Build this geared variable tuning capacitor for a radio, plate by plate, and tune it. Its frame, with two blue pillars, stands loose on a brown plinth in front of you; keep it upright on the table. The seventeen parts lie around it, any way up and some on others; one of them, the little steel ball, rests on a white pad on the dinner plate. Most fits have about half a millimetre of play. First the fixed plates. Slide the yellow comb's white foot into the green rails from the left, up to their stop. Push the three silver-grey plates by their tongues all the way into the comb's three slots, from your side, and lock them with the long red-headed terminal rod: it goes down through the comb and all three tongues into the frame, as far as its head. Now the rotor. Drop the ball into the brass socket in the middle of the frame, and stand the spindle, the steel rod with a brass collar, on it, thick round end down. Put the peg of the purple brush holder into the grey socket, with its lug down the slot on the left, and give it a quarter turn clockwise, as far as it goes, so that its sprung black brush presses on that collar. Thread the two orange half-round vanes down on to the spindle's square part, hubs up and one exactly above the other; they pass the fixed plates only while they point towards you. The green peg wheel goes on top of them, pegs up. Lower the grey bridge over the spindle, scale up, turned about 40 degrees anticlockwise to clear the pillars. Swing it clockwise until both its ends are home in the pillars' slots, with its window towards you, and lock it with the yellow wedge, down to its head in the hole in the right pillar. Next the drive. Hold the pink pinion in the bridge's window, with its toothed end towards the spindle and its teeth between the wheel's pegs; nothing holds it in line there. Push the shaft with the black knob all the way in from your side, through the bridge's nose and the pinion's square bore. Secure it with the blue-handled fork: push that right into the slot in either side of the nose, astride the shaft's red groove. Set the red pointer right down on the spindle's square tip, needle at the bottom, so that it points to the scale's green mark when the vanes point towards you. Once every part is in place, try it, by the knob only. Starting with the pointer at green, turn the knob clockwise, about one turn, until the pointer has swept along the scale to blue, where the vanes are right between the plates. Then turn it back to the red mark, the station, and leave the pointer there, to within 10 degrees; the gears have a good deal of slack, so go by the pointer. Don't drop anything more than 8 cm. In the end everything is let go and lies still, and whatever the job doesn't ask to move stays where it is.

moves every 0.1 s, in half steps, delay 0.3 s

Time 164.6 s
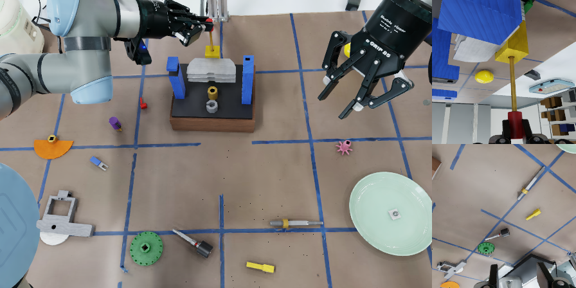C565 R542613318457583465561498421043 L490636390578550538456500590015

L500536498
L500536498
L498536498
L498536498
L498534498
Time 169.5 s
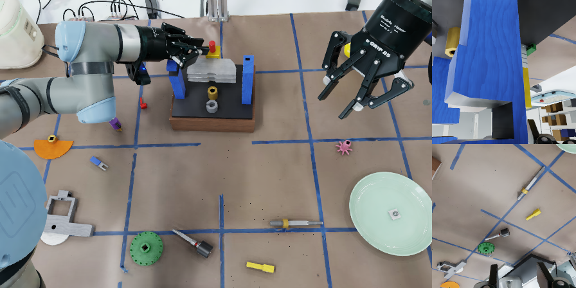C565 R542613318457583465561498421043 L485651387577552537456501590028

L396424424479500542500
L390420420477500546500
L378410415475500553500
L401424432481500542500
L394420426479500544500
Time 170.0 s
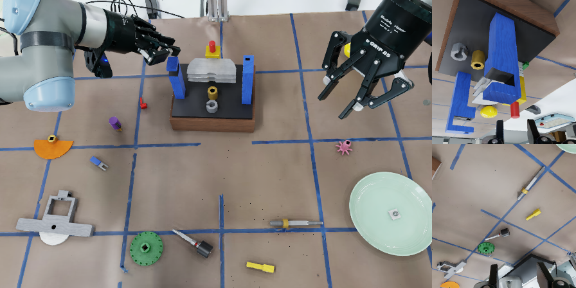C565 R542613318457583465561498421043 L468639377565569531456501590028

L390416422479500546500
L378408415475500551500
L368400409473500557500
L396420428479500544500
L392416426479502544500
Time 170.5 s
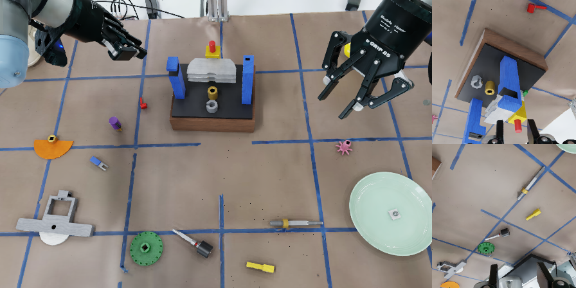C565 R542613318457583465561498421043 L452628366546586522456501590028

L407428436483502538500
L415432442483500534500
L437450457489500526500
L459466471492500516500
L478480484496500510500
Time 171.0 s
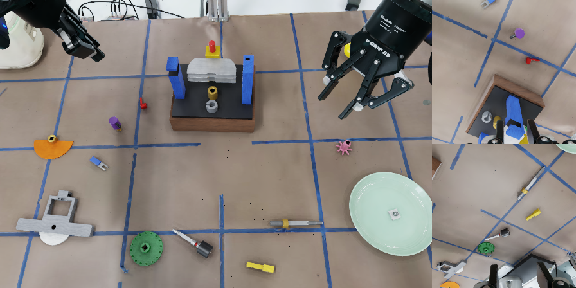C565 R542613318457583465561498421043 L435616355523597511456501590028

L488488492
L494492496
L498494498
L498494500
hold
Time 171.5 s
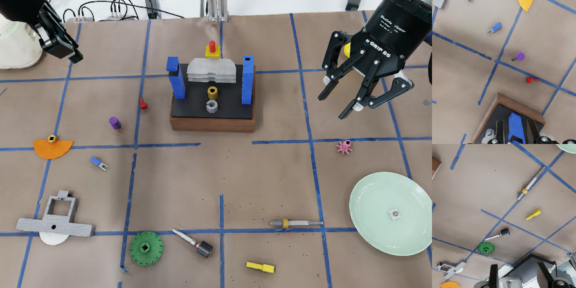C565 R542613318457583465561498421043 L429611350514599506456501590028

hold
hold
hold
hold
R504506502
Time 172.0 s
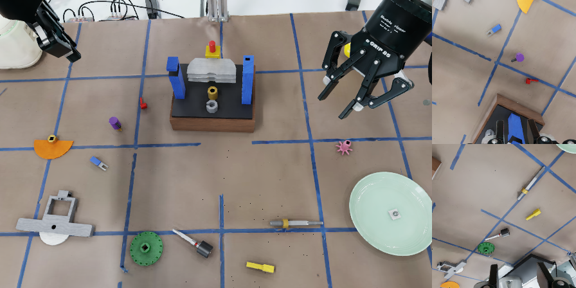C565 R542613318457583465561498421043 L429610350514599506456500590028

R518522504500506496500
R538548505502512490500
R566578505504520484500
R592608502507528476500
R614636498509536470500
R634658487509544466500
R648674475511550462500
R655684459511556458500
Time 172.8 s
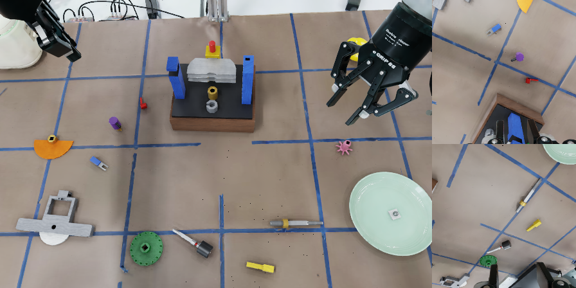C565 R549622319460586469555495416043 L429610350514599507456500590028

R659688443513560456500
R654684427513562456500
R646676413513564456500
R634664401513564458500
R618648396513560460500
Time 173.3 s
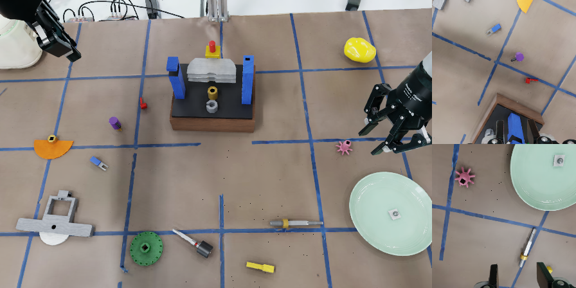C565 R571648315472595483530492405043 L429610350514599507456500590028

R600628396511556464500
R582608402511550468500
R562584417509540474500
R543560437508530482500
R527538457504520488500
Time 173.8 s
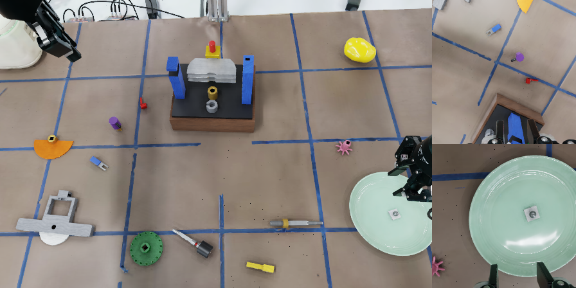C565 R591672301490599496497495400043 L429610350514599507456500590028

R515520476502512494500
R508510488500506496500
R504504494
R502502498
hold
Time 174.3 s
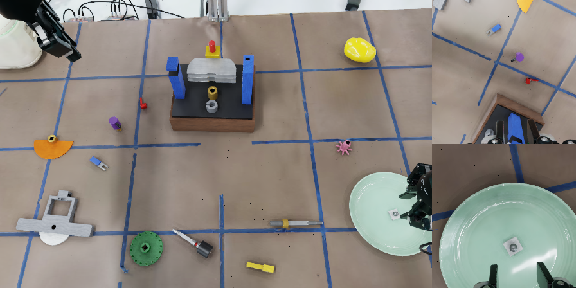C565 R597681292499600500482500402043 L429610350514599507456500590028

hold
hold
hold
R500510500500502500479
R498520500500502500479
R498526502500504500479
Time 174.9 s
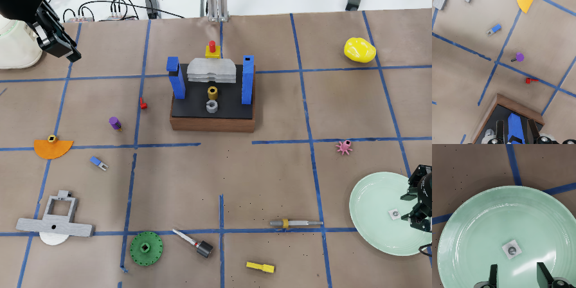C565 R597681292500600500481500402043 L429610350514599506456500590028

R498530502
R500530502500504500488
R500528502
R500526502
R500524502
